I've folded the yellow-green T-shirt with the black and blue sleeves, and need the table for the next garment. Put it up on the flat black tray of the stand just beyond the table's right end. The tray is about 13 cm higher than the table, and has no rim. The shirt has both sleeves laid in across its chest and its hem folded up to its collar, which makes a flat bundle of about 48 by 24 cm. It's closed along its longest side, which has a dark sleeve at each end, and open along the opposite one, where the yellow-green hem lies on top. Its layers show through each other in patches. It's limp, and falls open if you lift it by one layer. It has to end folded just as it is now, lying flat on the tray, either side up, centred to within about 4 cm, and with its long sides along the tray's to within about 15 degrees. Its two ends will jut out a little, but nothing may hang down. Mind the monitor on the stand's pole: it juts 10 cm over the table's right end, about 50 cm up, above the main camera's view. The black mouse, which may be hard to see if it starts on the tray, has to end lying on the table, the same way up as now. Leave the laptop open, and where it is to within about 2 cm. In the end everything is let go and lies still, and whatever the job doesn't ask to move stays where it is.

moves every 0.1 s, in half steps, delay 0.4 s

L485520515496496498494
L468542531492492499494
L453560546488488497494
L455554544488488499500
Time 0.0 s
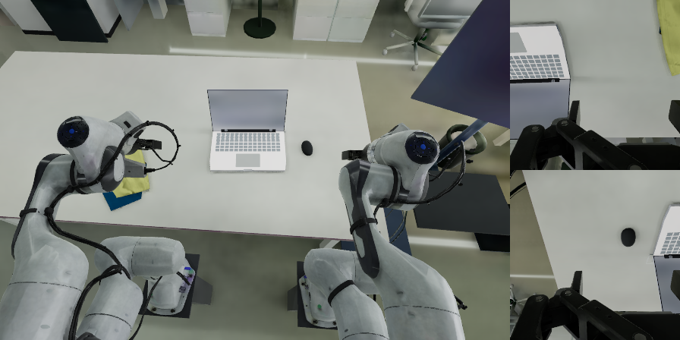C561 R590684364505588548400503506088e564641216 L407684375503587549400501504088e412643224

L450556548486488501493
L446554550486486501494
L438552557486486501494
L446540548488488501500
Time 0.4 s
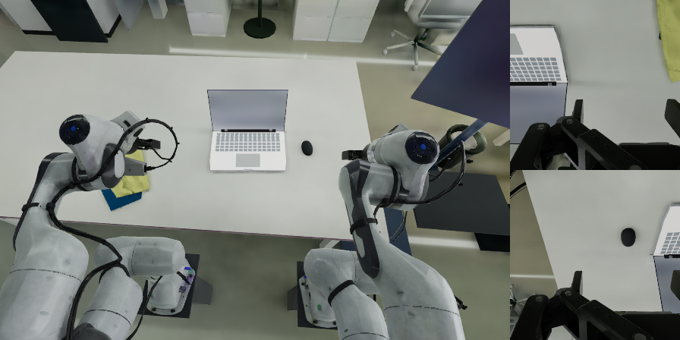C561 R590684364505588548400503506088e564641216 L405690378503589546400503501082e413638228

L446542550488488501494
L444546554488486503494
L438552557486484503494
L446542548488486503500
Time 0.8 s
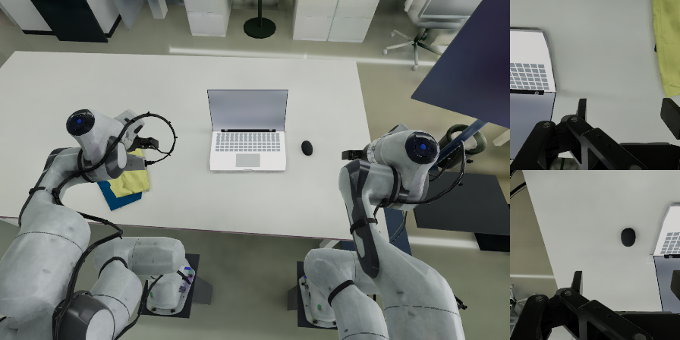C561 R590684364505588548400503506088e564641216 L399700384502592540400504495076e413629240

L444546553488486503493
L442548555488486501493
L438554559486484501494
L450544550488486501500
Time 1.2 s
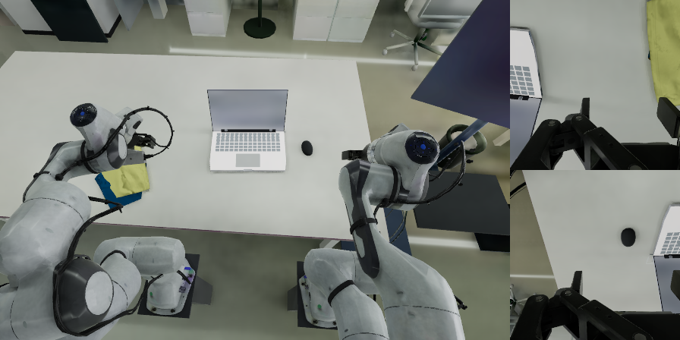C561 R590684364505588548400503506088e564641216 L393708390501594534401505490070e413622253

L450546554488486499494
L452548558488486499494
L449554562488484497494
L458544555490486497500
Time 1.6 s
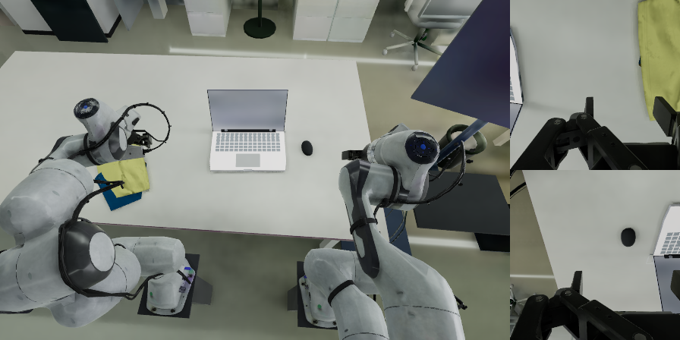C561 R590684364505588548400503506088e564641216 L385716395499596528401504484063e412617267

L456548560490488497494
L457552562490488497494
L451556564490486497494
L460546555490490497500
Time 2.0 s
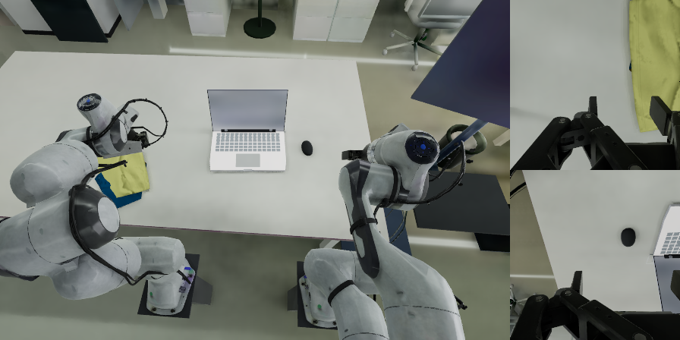C561 R590684364505588548400503506088e564641216 L379724401498598521403503478056e411615282

L456550558490490499493
L456552560488490497494
L452554560488490497494
L458546551488492497500
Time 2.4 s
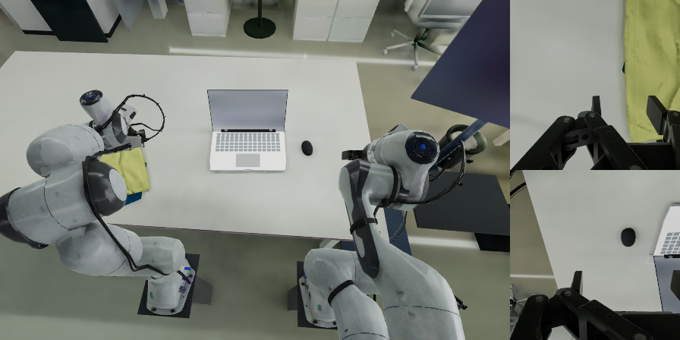C561 R590684364505588548400503506088e564641216 L372732407498599514405502470051e410616297

L460542547488494497494
L465534541490494497494
L469528535492494497494
L472522530494494496500
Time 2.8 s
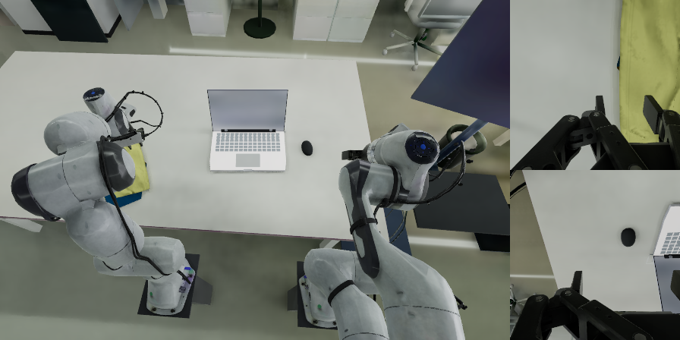C561 R590684364505588548400503506088e564641216 L367740414498600509406501465044e409620311

L478518524494496494500
L482512521494496494500
L483510519496498496500
L485508519496498496500
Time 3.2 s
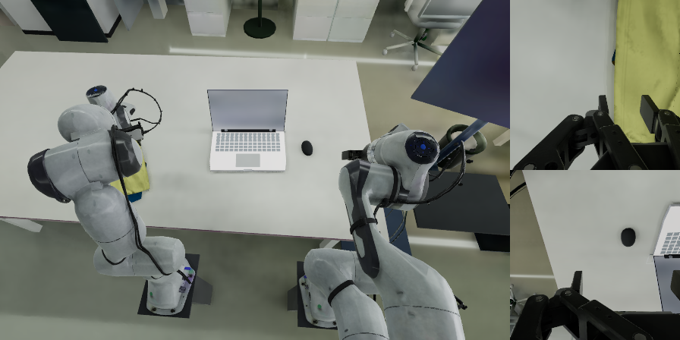C561 R590684364505588548400503506088e564641216 L362746419498600505408500462038e409624322

L487508517
L489508517496498496500
L491506515
L495502512
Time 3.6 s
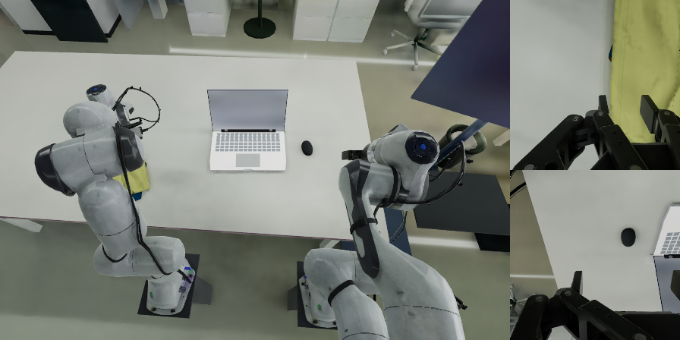C561 R590684364505588548400503506088e564641216 L359750421498600501409499459038e408627327

L497500510
L498496506
L498496506
L498496504
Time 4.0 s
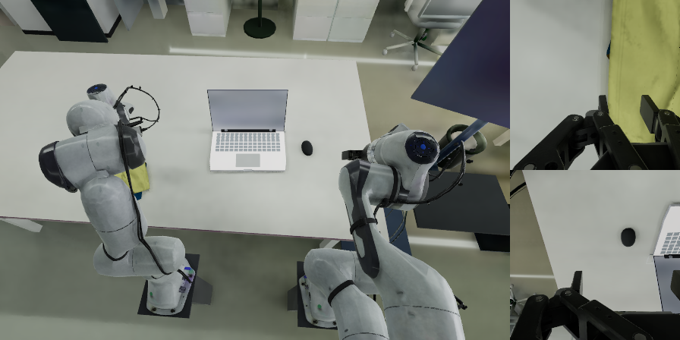C561 R590684364505588548400503506088e564641216 L358752423498600500409498459038e408629330

L498498504
hold
hold
hold
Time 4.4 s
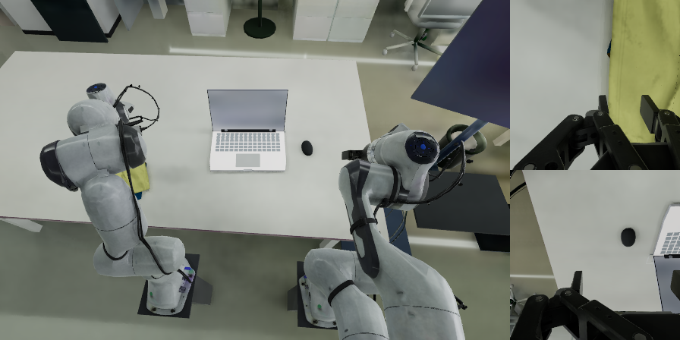C561 R590684364505588548400503506088e564641216 L357751423499600499409499458038e407629331

hold
hold
hold
hold
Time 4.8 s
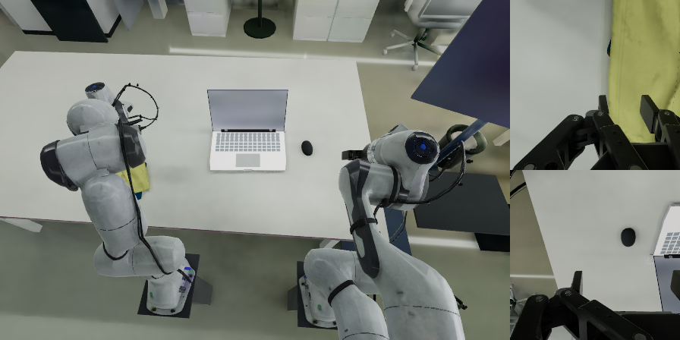C561 R590684364505588548400503506088e564641216 L357751424499600499409499458038e407630331

L502528498
L506558496
L506578494
L503596492
L503600492
L503592490
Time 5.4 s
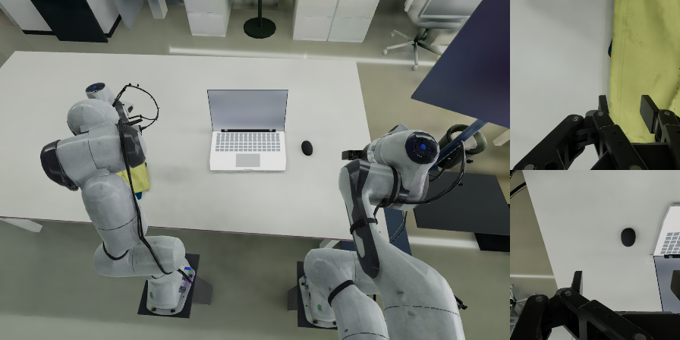C561 R590684364505588548400503506088e564641216 L358752424500600499409500458038e407630332

L503564492
L502552494
L500540496
L500536496
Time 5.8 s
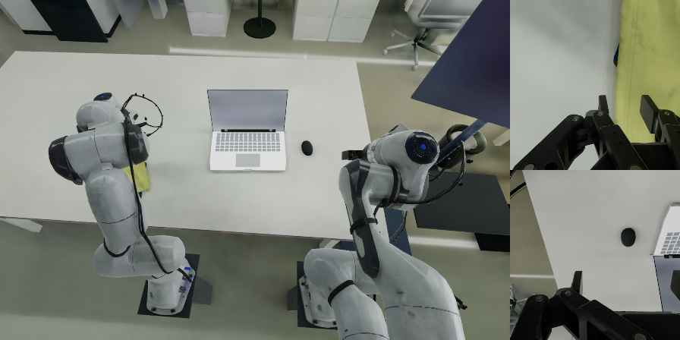C561 R590684364505588548400503506088e564641216 L358764423501600498409500458038e406634337

L498532496
L498528496
L498524498
L498520498
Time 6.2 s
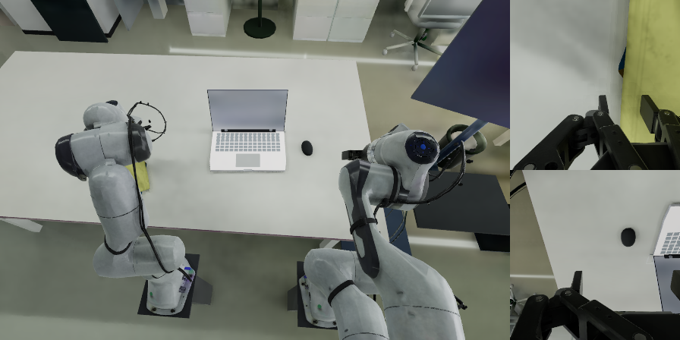C561 R590684364505588548400503506088e564641216 L359775422501600498409500458038e405638342

L498520500
L498522500
L498526500
L498522498
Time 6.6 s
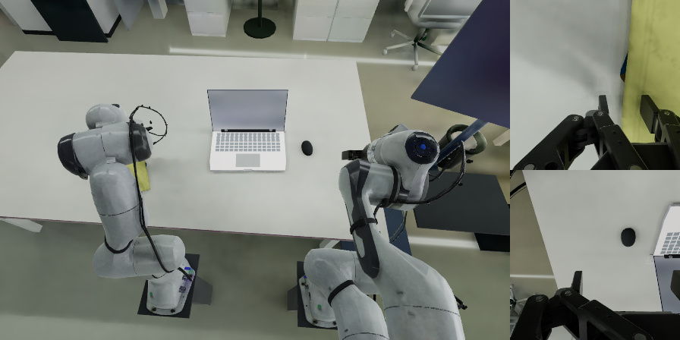C561 R590684364505588548400503506088e564641216 L359779422501600498409500458038e405640343

L498520498
L498516498
L498516498
L498516498
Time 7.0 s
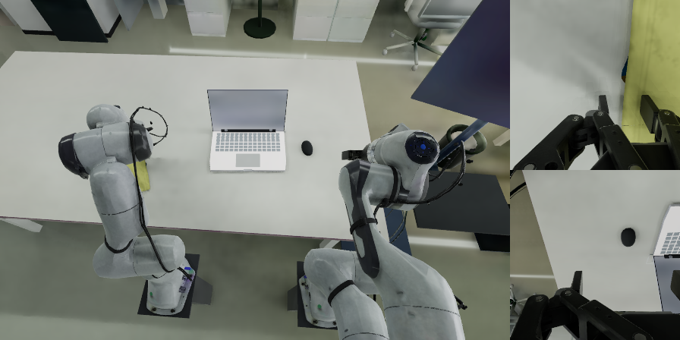C561 R590684364505588548400503506088e564641216 L359780422501600498409500458038e405641344

L498516498
L500514498
L500514496
L500512496
L500512494
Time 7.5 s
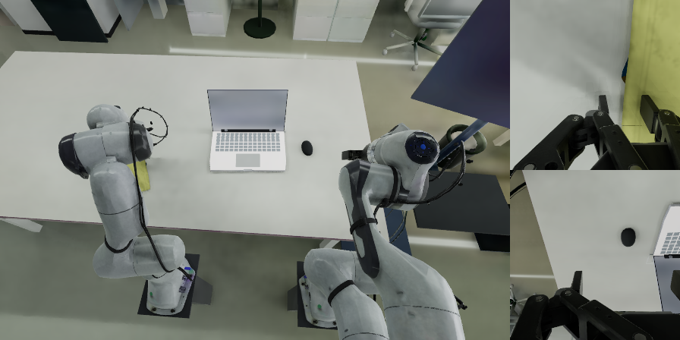C561 R590684364505588548400503506088e564641216 L359781422501600499409500458038e404641344

L502512494
L502512494
L502512494
L502512494
L502512494
L502512494
L502512494502502500462
L502512494502502500462
L502512494500502500463
L511514491498500500480
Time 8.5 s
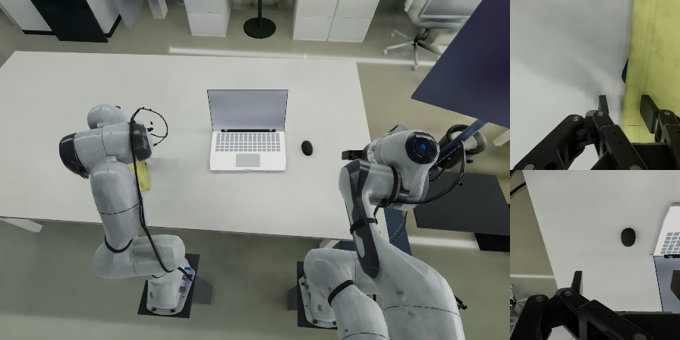C561 R590684364505588548400503506088e564641216 L359781423500600499409500458038e404641344

L509518487498500500490
L509518487498500500490
L509516487498500500490
L509516487
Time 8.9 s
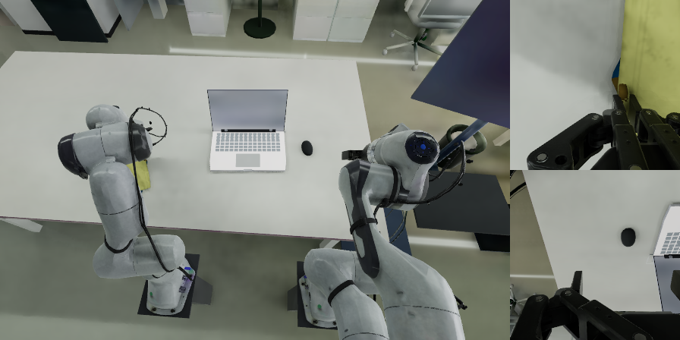C561 R590684364505588548400503506088e564641216 L358780424500600501409500459010e404641344

L509516487
L509516487
L509516487
L517500487498502500490
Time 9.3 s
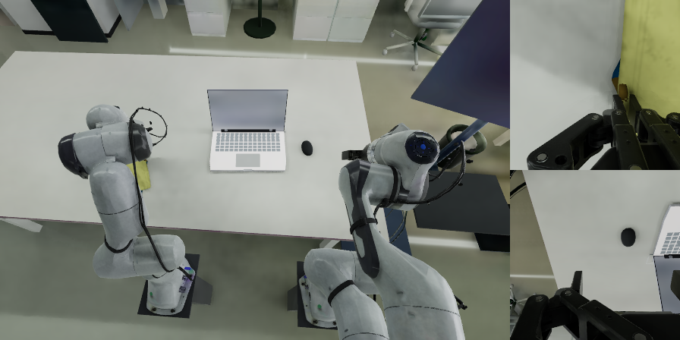C561 R590684364505588548400503506088e564641216 L358781424500600501409500459010e404641344

L525482484
L548480474498512500490
L571476464496520500490
L591480453496526500490
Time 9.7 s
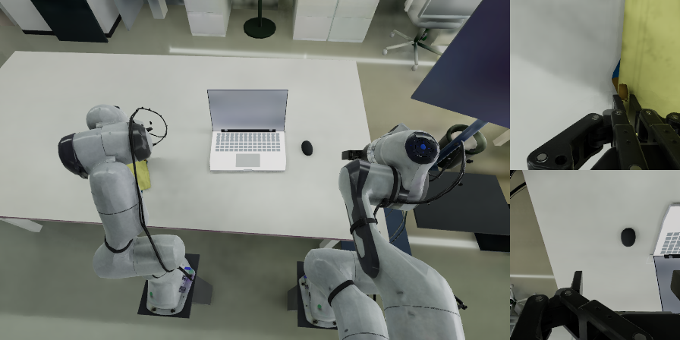C561 R590684364505588548400503506088e564641216 L358781424500600501409500459010e404641344

L598482442496530500490
L599484434498532502490
L599484428498532504490
L571484438496524504490
L573482438496522504490
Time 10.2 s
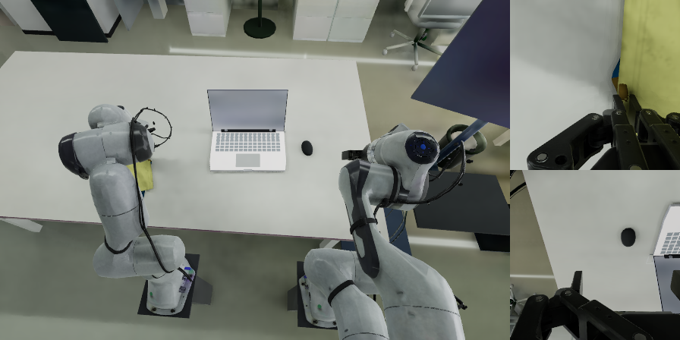C561 R590684364505588548400503506088e564641216 L364780423501600501406501465010e406640343

L575482438496522502490
L568484445498518502490
L576484440498520504490
L581484438498522504490
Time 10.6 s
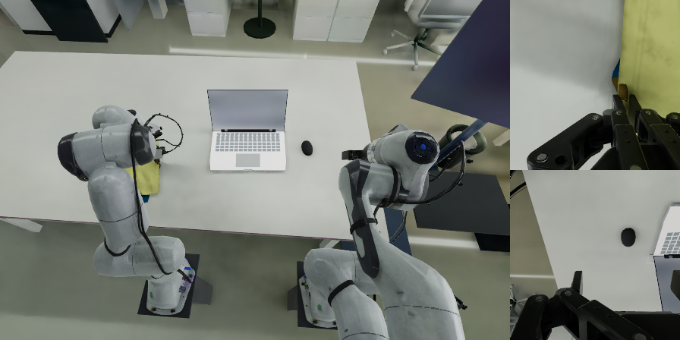C561 R590684364505588548400503506088e564641216 L378780418501600501402501479010e410635338

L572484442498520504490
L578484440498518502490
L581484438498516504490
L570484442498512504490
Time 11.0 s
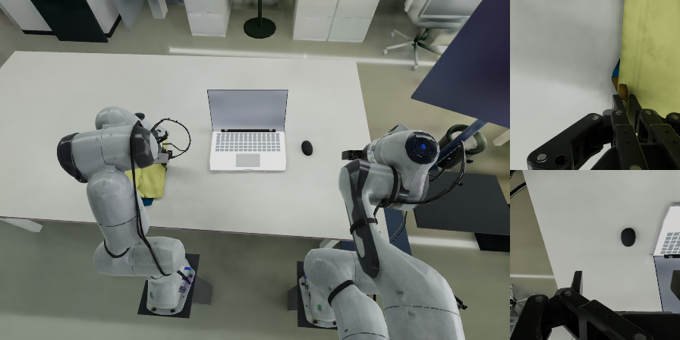C561 R590684364505588548400503506088e564641216 L388779413501600500401501488010e413632335

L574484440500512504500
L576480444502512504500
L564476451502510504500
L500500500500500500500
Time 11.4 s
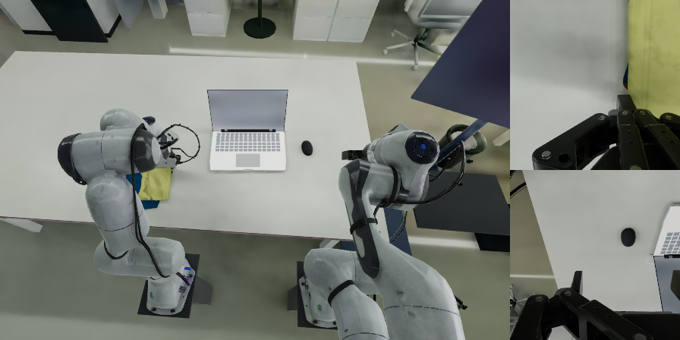C561 R590684364505588548400503506088e564641216 L399780408502600499400502497000e416629332

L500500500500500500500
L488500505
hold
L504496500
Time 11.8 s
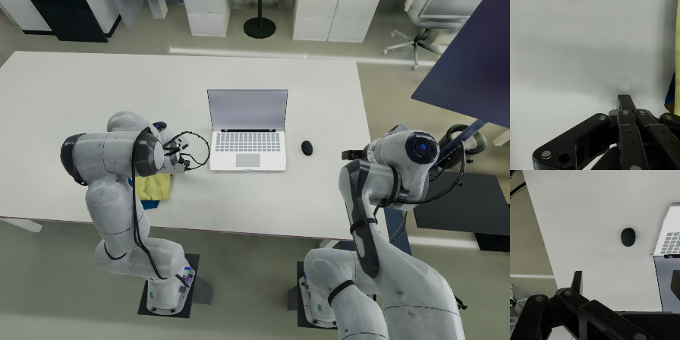C561 R590684364505588548400503506088e564641216 L409781403501600499400501502000e419628330

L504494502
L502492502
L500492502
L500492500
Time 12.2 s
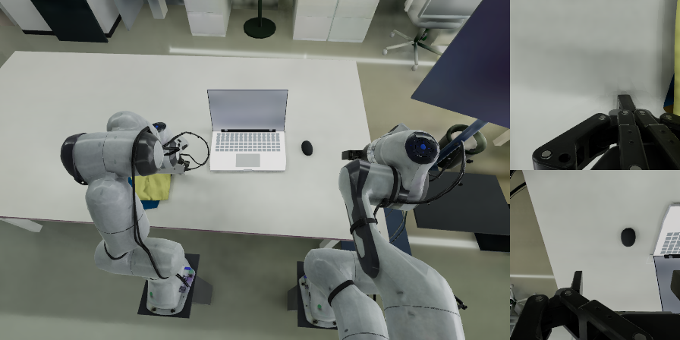C561 R590684364505588548400503506088e564641216 L409782402502600499400502502000e418628330

L500494500
L500494498
L500494498
L498464498500500500523
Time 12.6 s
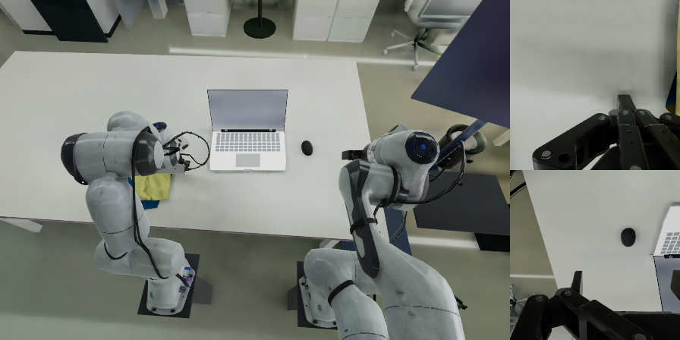C561 R590684364505588548400503506088e564641216 L409782403502600499400502502000e418628330

L496436500500500500523
L479420508500494502537
L463414511498488502523
L439436521498480504515
L426462528496472504505
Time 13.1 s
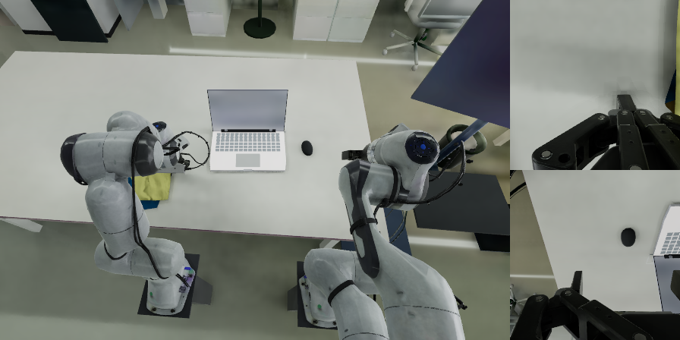C561 R590684364505588548400503506088e564641216 L409781403502600499400502502001e418628330

L432504525496476504500
L446536522494480504500
L467544513494488502500
L483556509494492502500
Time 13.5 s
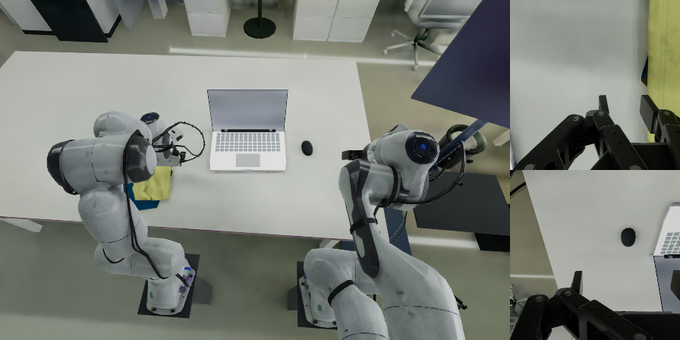C561 R590684364505588548400503506088e564641216 L404769407501600502400502497038e417624323

L491556511496494502500
L495554510
L499544510
L501538510
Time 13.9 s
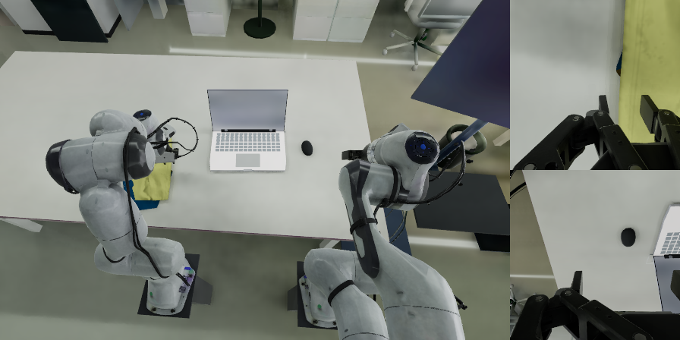C561 R590684364505588548400503506088e564641216 L397770409500600501401500489038e415625325

L503534510
L503530508
L501532508
L501532508
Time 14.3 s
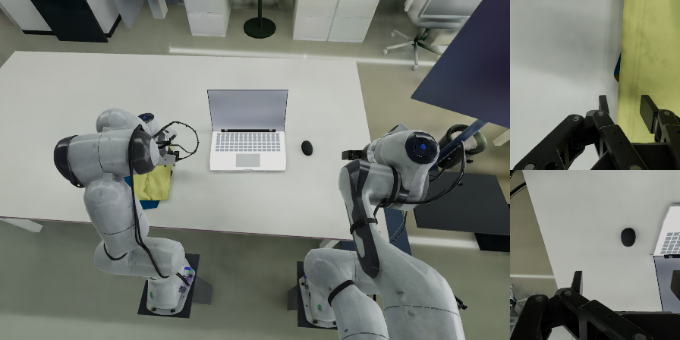C561 R590684364505588548400503506088e564641216 L395776410499600500401499489038e416628330

L501534508
L500530506
L500524506
L500522506
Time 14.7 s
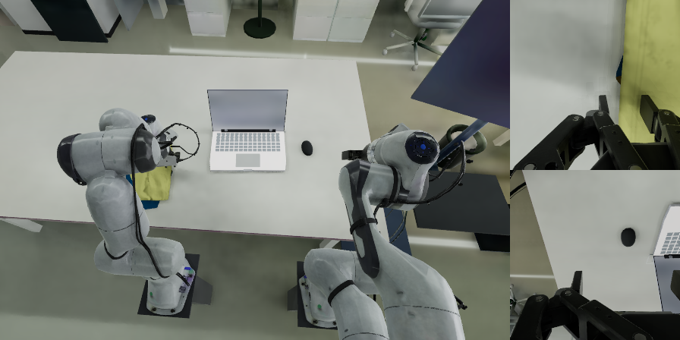C561 R590684364505588548400503506088e564641216 L396778410499600500401499488038e416629332

L500520506
L500520506
L500520506
L500520506
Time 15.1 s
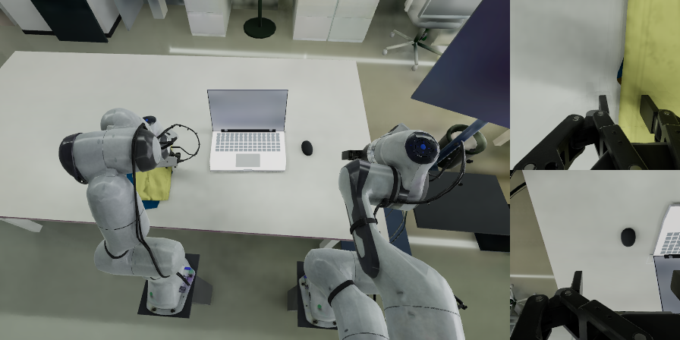C561 R590684364505588548400503506088e564641216 L396780410499600500401499488038e416630333

L500516504
L500512502
L500512500
L500510500
L500510500
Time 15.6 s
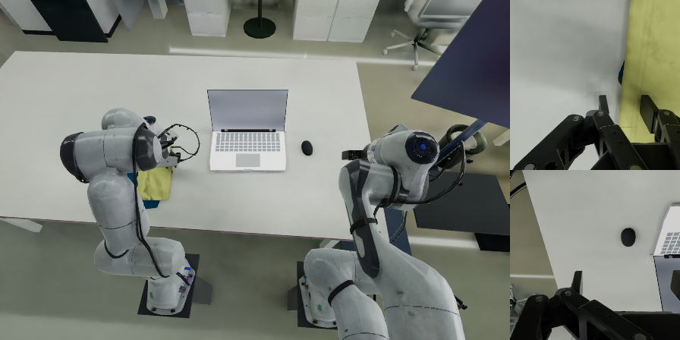C561 R590684364505588548400503506088e564641216 L396781410499600500401499486038e416631334

L500510500
L500510498
L500510498
L500510498
L500510498
L500510498
L500510498
L500510498500502500462
L500510498500502500462
L502510498498502500464
L507512491496502498480
L501516486496502500490
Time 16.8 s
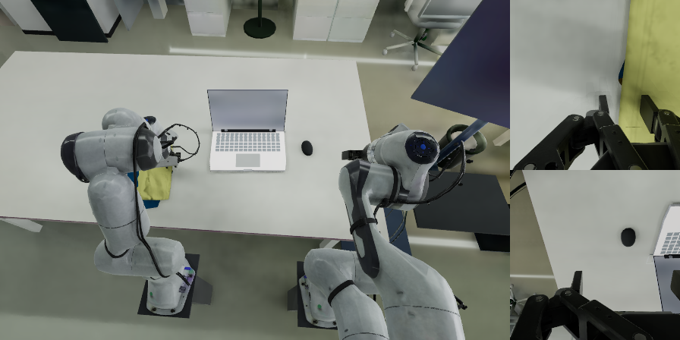C561 R590684364505588548400503506088e564641216 L396781411499600500401499486037e415631335

L501514486496502500490
L501512486496502500490
L501512486
L501512486
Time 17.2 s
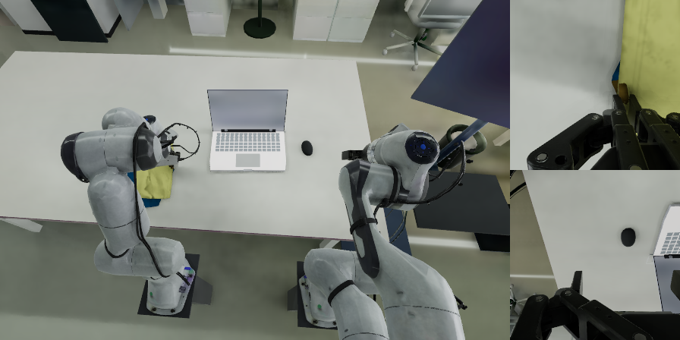C561 R590684364505588548400503506088e564641216 L396781412499600501401500486010e415631335

L501510486
L501510486
L505480486
L507448485
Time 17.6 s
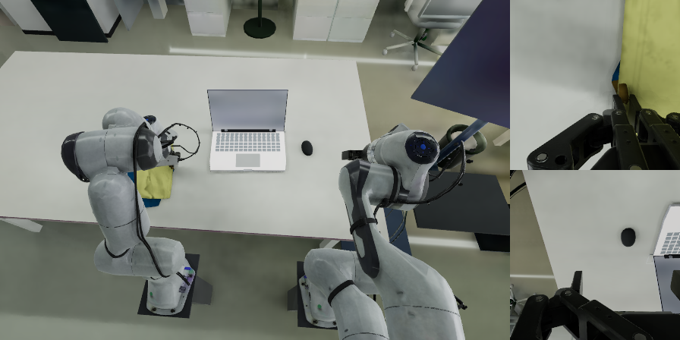C561 R590684364505588548400503506088e564641216 L396781412499600501401500486010e415632335

L523424482496504500490
L538404479496506500490
L560410471498510500490
L575424462498512502490
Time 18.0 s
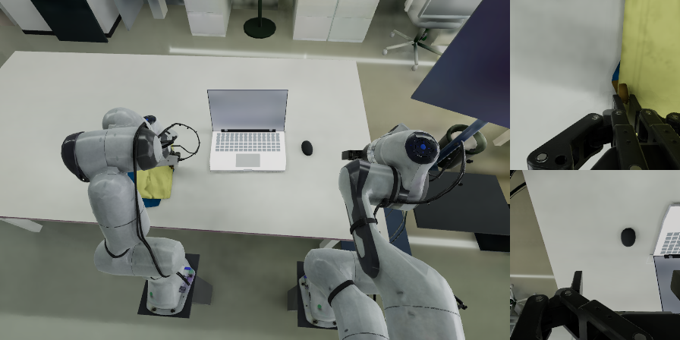C561 R590684364505588548400503506088e564641216 L396781412499600501401500486010e415631334

L583442453498514504490
L586456447498514504490
L586464449498512504490
L582468451498510502490
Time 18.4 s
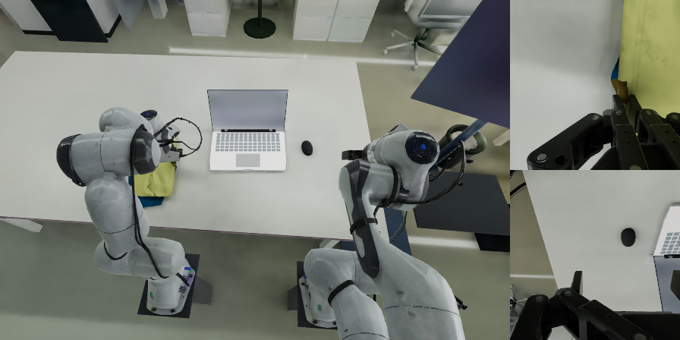C561 R590684364505588548400503506088e564641216 L402773413501600501401501489010e417628330

L579470454500510504490
L575472456500508504490
L571476460502508504490
L563478463502508504490
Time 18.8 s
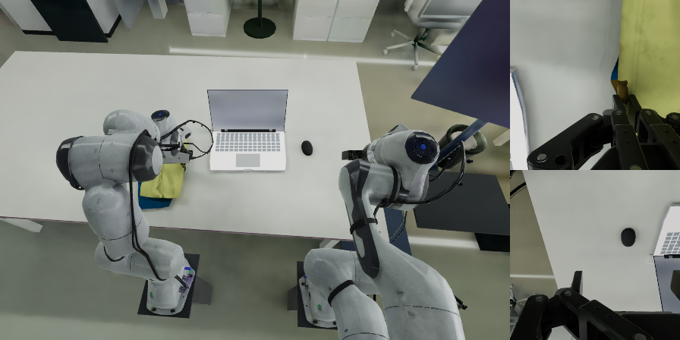C561 R590684364505588548400503506088e564641216 L415771409501600500400501496010e420625325

L548480468504506504490
L528488474504504504490
L512496479504502504490
L503500484
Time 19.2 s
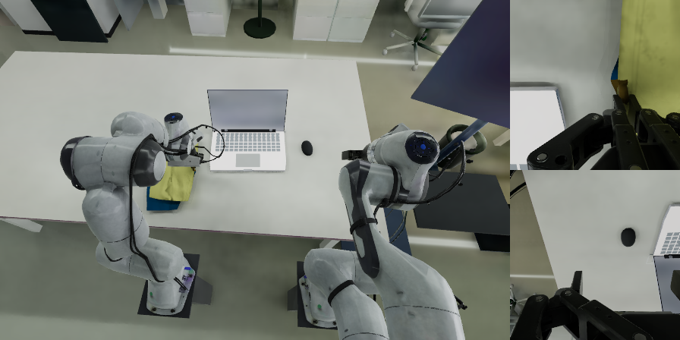C561 R590684364505588548400503506088e564641216 L428771405501600498400501501010e423624323

L499498486
L499500488
L499502490
L497504492
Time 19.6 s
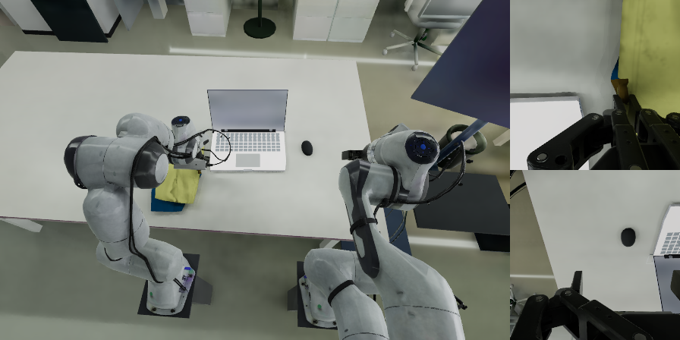C561 R590684364505588548400503506088e564641216 L433773403502600499400502503010e425624323

L497506492
L497508492
L497502492
L500496494
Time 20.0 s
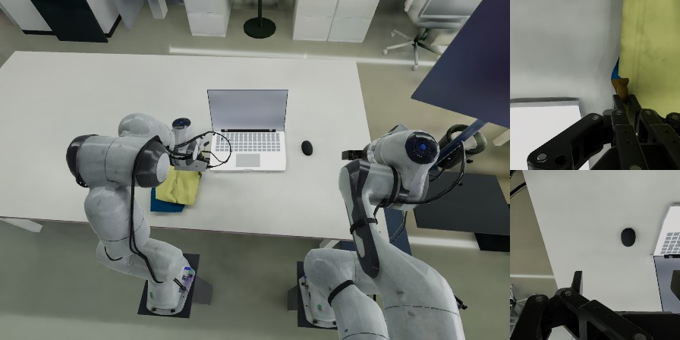C561 R590684364505588548400503506088e564641216 L434775402501600499400501503010e425625324

L500490494
L500486494
L500484494
L500484494
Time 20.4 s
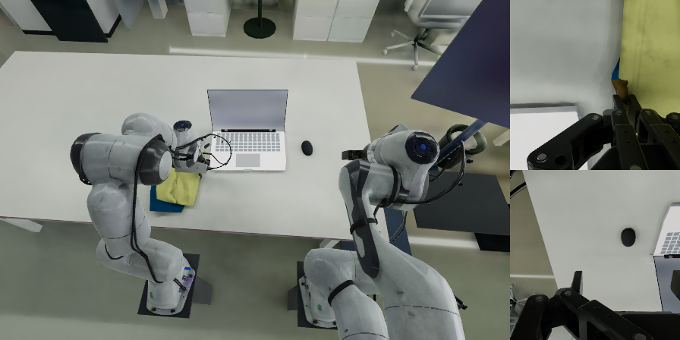C561 R590684364505588548400503506088e564641216 L433778402501600499400501504010e425626326

L500484494
L500484494
L500486494
L497488492
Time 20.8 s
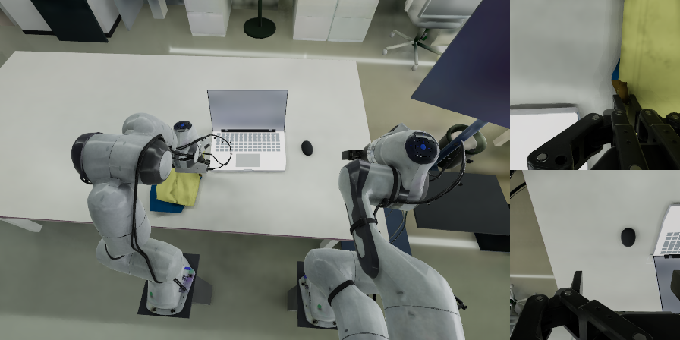C561 R590684364505588548400503506088e564641216 L433778402501600499400501503010e426626327

L498492494
L498496494
L496500498
L496502500
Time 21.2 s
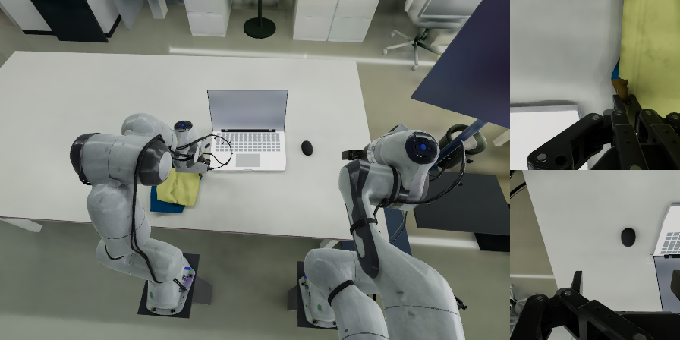C561 R590684364505588548400503506088e564641216 L434777402500600500400500503010e425626326

L496502500
hold
hold
hold
